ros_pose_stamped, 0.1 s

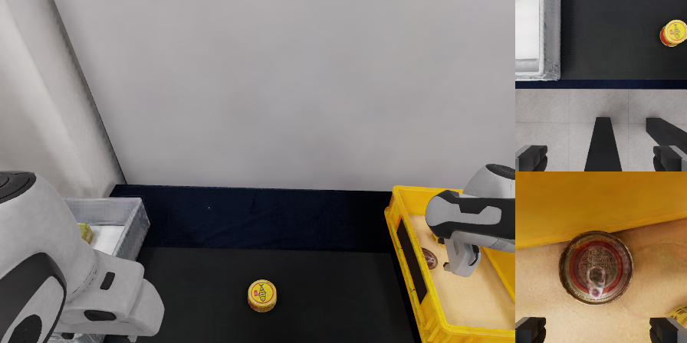R 657 -460 73, 1 6 -100, 97 -24 -1, 75. L 331 251 308, 0 1 -100, 0 -100 -1, 78. Camera 149 10 762, 77 4 -64, 4 -100 -1
right_pose: {position: {x: 0.6571, y: -0.4599, z: 0.0729}, orientation: {x: -0.786, y: -0.618, z: -0.021, w: 0.020}}
right_gripper: {position: 0.0751}
left_pose: {position: {x: 0.3307, y: 0.2514, z: 0.3083}, orientation: {x: -1.000, y: 0.001, z: -0.001, w: 0.007}}
left_gripper: {position: 0.0778}

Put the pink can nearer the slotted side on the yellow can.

right_pose: {position: {x: 0.6581, y: -0.4591, z: 0.0750}, orientation: {x: -0.789, y: -0.614, z: -0.018, w: 0.017}}
right_gripper: {position: 0.0780}
